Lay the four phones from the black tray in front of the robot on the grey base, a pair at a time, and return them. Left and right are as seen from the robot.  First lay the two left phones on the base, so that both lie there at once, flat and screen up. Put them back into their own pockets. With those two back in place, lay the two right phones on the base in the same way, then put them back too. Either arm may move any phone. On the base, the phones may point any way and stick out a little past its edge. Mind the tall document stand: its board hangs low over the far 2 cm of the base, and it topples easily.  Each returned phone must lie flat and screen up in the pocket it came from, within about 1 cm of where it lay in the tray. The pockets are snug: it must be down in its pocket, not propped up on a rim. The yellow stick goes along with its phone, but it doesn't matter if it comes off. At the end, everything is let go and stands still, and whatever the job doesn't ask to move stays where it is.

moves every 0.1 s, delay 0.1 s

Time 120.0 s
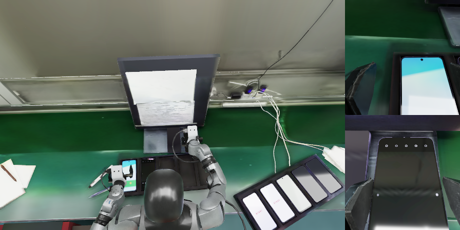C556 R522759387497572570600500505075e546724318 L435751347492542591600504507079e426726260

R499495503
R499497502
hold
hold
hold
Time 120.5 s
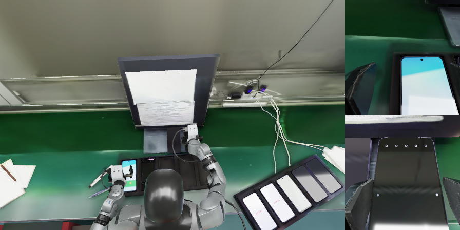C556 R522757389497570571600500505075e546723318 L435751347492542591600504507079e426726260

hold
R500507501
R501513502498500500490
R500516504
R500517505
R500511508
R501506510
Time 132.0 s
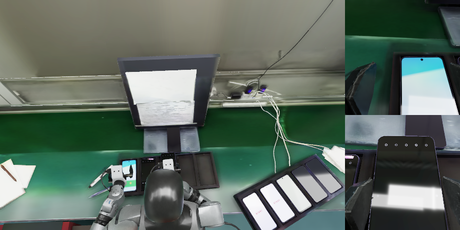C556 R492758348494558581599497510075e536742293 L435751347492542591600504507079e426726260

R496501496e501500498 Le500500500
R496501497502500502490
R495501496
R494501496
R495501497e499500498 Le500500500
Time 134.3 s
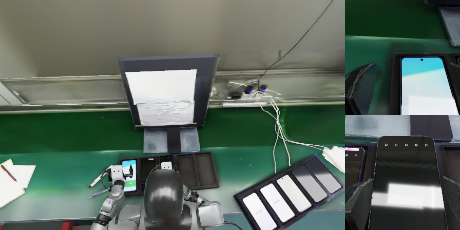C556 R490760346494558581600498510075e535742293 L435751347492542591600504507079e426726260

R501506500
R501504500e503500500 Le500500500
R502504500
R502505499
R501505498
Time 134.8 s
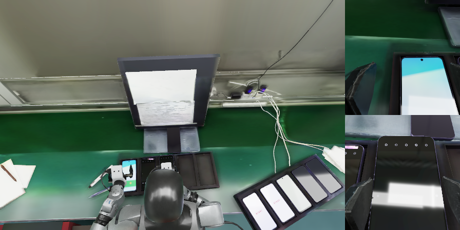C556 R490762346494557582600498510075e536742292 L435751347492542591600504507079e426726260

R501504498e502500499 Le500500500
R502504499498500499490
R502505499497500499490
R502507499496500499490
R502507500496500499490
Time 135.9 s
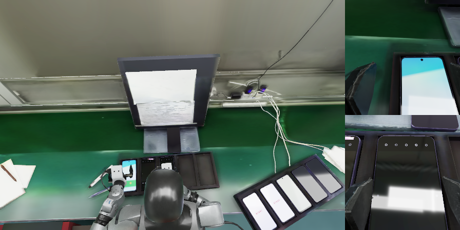C556 R490764345494561579599498510075e536742292 L435751347492542591600504507079e426726260

R500501500499500500505
hold
hold
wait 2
R501498500
R501496501501500500500
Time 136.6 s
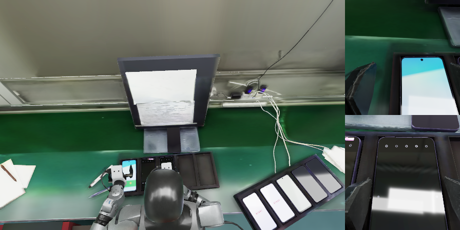C556 R490764345494561579599498510079e536742293 L435751347492542591600504507079e426726260

R500490502503500500500
R500486504505500500500
R500483510504500500500
R501480515e491499507
R505486526e491497512
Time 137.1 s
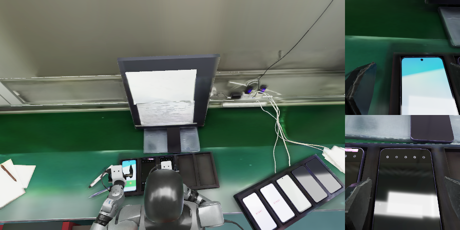C556 R490760347494558581599497510079e535742295 L435751347492542591600504507079e426726260

R508492534500501499500
R510498533
R510502533499501498500
R510503536
R512503537499501498500
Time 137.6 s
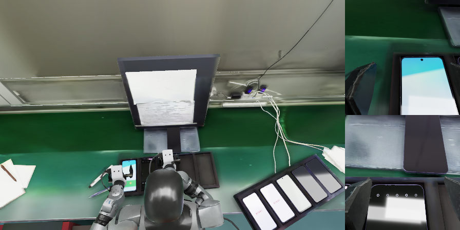C556 R492756361494558581599496510079e533739302 L435751347492542591600504507079e426726260

R512504537
R512503538499501499500
R513502537500501498500
R512504532
R511505528
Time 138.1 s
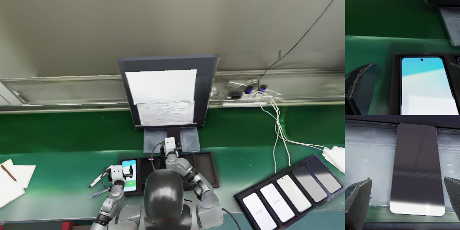C556 R495758377495559580599494511079e533733312 L435751347492542591600504507079e426726260

R510504524
R509502520
R507500517
R505498513502501499500
R504498511
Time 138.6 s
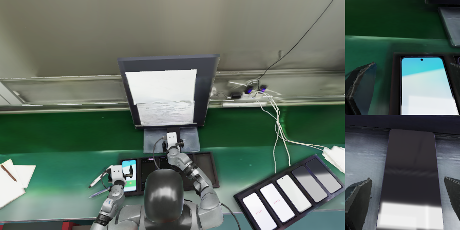C556 R498761384496560580599493510079e531730316 L435751347492542591600504507079e426726260

R504499509
R503499508
R502498508
R502498508
R502498508
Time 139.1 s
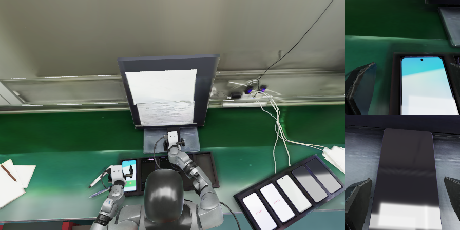C556 R499763386497560580599493509079e531729316 L435751347492542591600504507079e426726260

R501497508
R501495507
R502494506
R501494504
R501494504
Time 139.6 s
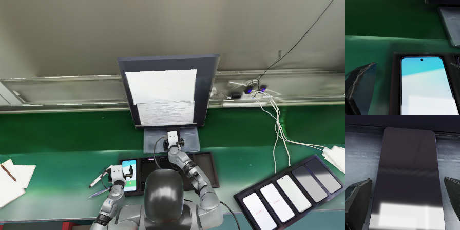C556 R498765387496560580599493510079e530728317 L435751347492542591600504507079e426726260

R501493505
R500494504
R501496503
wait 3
R501501500
R501503500
R500504500
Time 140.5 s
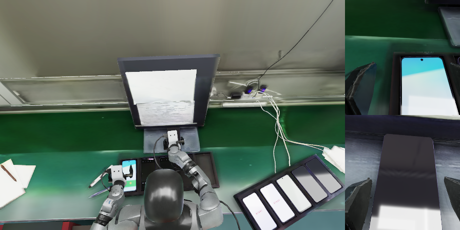C556 R498763388497559581599493510079e530728317 L435751347492542591600504507079e426726260

R500505499
R499506499
R498506499
R500505498
R500503498
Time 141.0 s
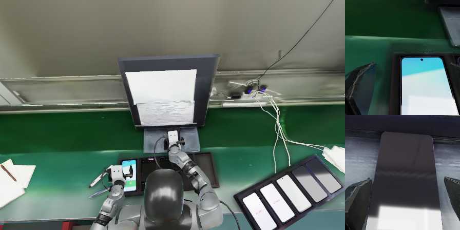C556 R499765389497559581599493509079e529728317 L435751347492542591600504507079e426726260

R500502498
R501502499
R500503499499500502500
R500504499499502504500
R500505498499504505500
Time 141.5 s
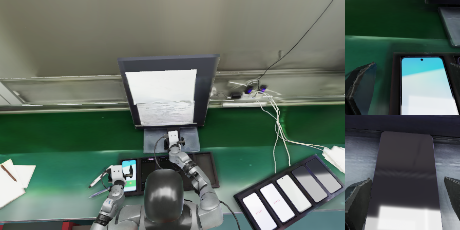C556 R499765389496558581599493509079e530728317 L435751347492542591600504507079e426726260

R500505497499505506500
R500504498499503504500
R500503498499501503500
R500503498
R499503498
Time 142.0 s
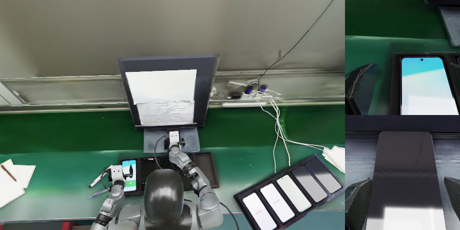C556 R499765389496558581600498506079e529729316 L435751347492542591600504507079e426726260

R500503498
R500502499
hold
hold
hold
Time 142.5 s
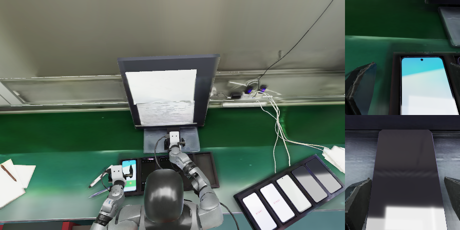C556 R499766388496559581600499506079e529729316 L435751347492542591600504507079e426726260

R500501499500500500460
R500501499500500500460
R501500500500501499460
R500500500500501499460
R500501500500500499460
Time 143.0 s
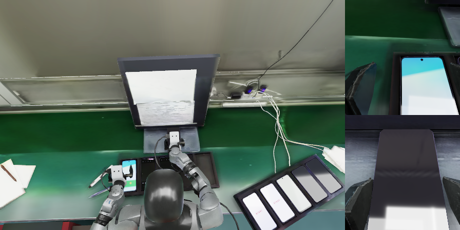C556 R499766388496559581600500505075e529729316 L435751347492542591600504507079e426726260

R500499500498500500490
R500497500497500500490
R500495501493500500490
R500492502491500500490
R500491503489500501490
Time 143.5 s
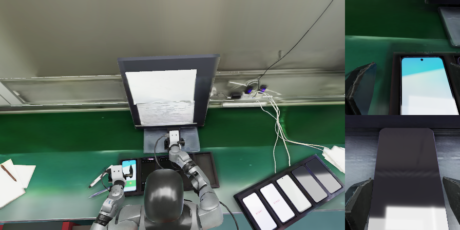C556 R499765388497563577600499505076e529727318 L435751347492542591600504507079e426726260

R499491503488500501490
R499492503488500501490
R500493502488501501490
R499495498493500501490
R498497493497500501490
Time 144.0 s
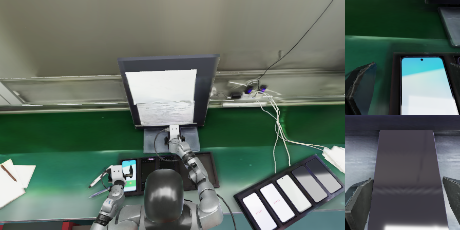C556 R500762389498576565600499505076e527720323 L435751347492542591600504507079e426726260

R497497491
R497496491
R497491492
R496487493503499502490
R496481493506499502490
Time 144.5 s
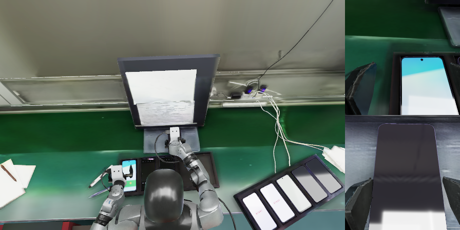C556 R500763384498578563600499505075e529723321 L435751347492542591600504507079e426726260

R496477493508500502490
R500477484507499502490
R504480475507497502490
R508484469507497502490
R508485467508496503490
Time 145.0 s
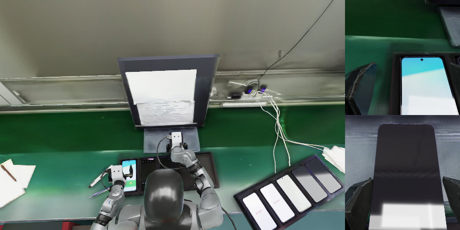C556 R503759375498574567600498505075e535731314 L435751347492542591600504507079e426726260

R508487467508497503490
R510488467508497502490
R509490466508497502490
R509491466507497502490
R504492477506498502490
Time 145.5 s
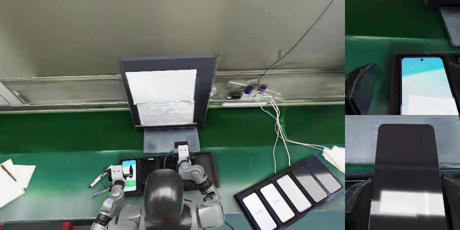C556 R510758359495569572600499508075e544738300 L435751347492542591600504507079e426726260

R503493481506498503490
R504497482505499502490
R506498481504499501490
R502497486504499502490
R502497488504499502490
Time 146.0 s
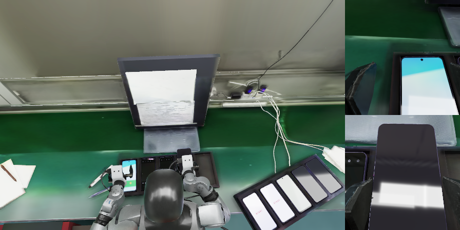C556 R514758349493565575600499510075e550740289 L435751347492542591600504507079e426726260

R501497492503500502490
R501499495503500502490
R500501496502500502490
R501502496
R499501496
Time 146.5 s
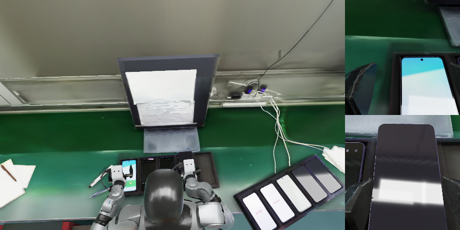C556 R515759346492564577599499510075e552739283 L435751347492542591600504507079e426726260

R500501496502500501490
R500501496
R500501497
R499500498
hold
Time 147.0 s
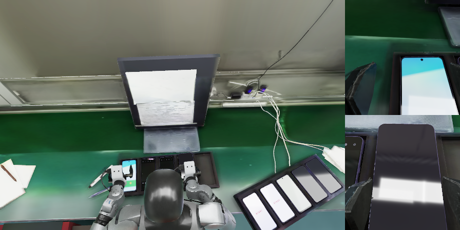C556 R516761344492563577599499511075e553739281 L435751347492542591600504507079e426726260

hold
hold
hold
hold
hold
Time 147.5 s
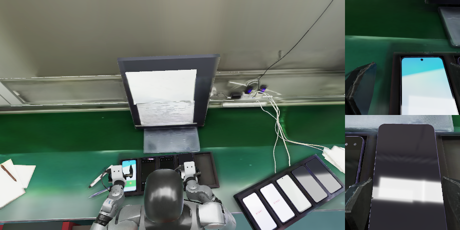C556 R516761344492563578599500510075e553739281 L435751347492542591600504507079e426726260

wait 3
R500501500500500499490
R500502501500500497490
R500503501
R501505501
R501505501
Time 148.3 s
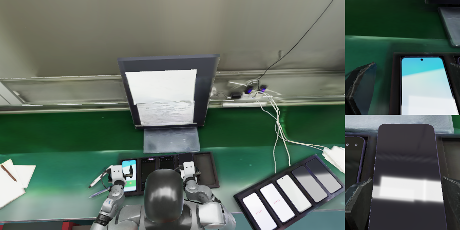C556 R515761344493562578599498511075e553739281 L435751347492542591600504507079e426726260

R500505501501501500490
R500506500
R501506499
R500505499
R501504498498500500490
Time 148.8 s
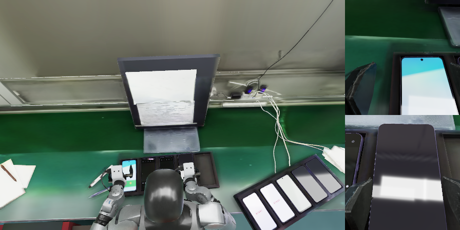C556 R515763344493561579599498510075e553739280 L435751347492542591600504507079e426726260

R501504498497500500490
R501505497496500500490
R500505499496500500490
R500505500495500499490
R500504500496500499490
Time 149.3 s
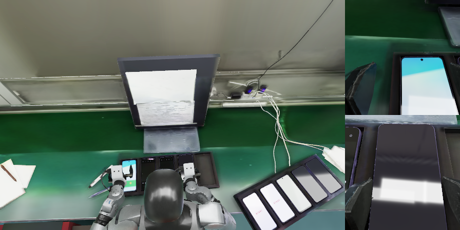C556 R516764343493564577599497511075e553739280 L435751347492542591600504507079e426726260

R500503499
hold
hold
hold
R500501500499500500514
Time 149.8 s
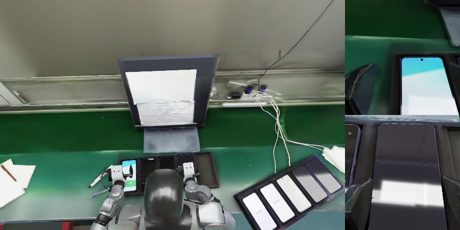C556 R515764343493566575599498511075e553739281 L435751347492542591600504507079e426726260

R501501500500500500505
hold
hold
hold
hold
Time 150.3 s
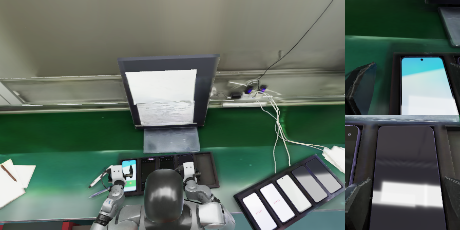C556 R515764344493566575599498510079e552739281 L435751347492542591600504507079e426726260

R500498500
R500496500501500500500
R499491502503500500500
R499486504504500501500
R500479510504500501500
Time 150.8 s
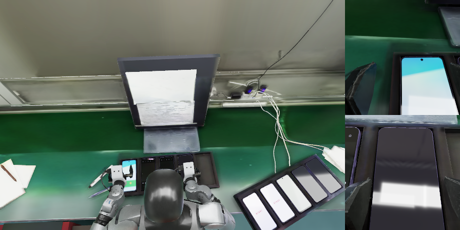C556 R516763344494565576599497510079e553739281 L435751347492542591600504507079e426726260

R501474515503500501500
R508477514505500502500
R513484510507500502500
R515488508509500502500
R513487509510501502500
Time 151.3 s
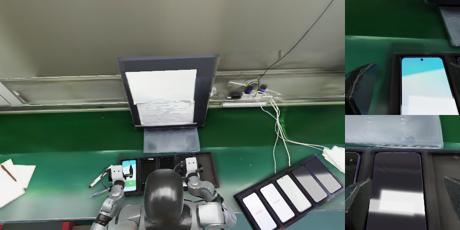C556 R519756348493559580599498511079e555738284 L435751347492542591600504507079e426726260

R509489508508501502500
R508491506507501502500
R508493504506501501500
R509494504506501501500
R507494504506500501500
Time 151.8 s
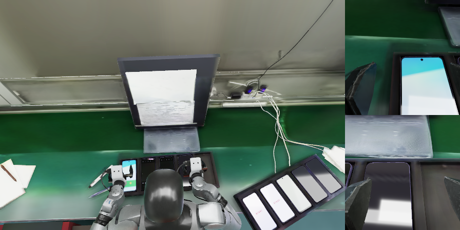C556 R523754350492552585600499510079e558736280 L435751347492542591600504507079e426726260

R508495504505501501500
R508496503505501500500
R508496503505501500500e508494497
R507497503504501500500e507494499
R503498502
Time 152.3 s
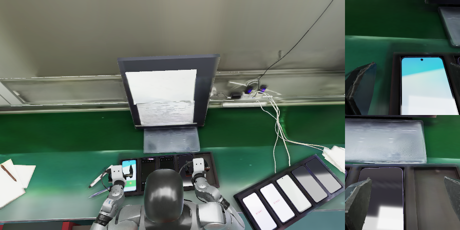C556 R525753351492546588600499509079e560735278 L435751347492542591600504507079e426726260

R501498501
R501498501
R501499501
hold
R501499501
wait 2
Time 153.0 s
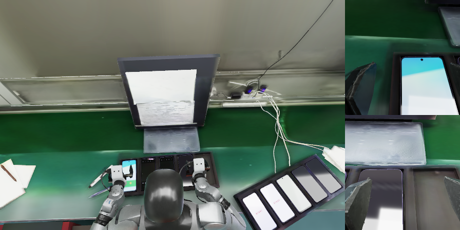C556 R525752351492545589600500509079e561734278 L435751347492542591600504507079e426726260

hold
hold
hold
hold
hold
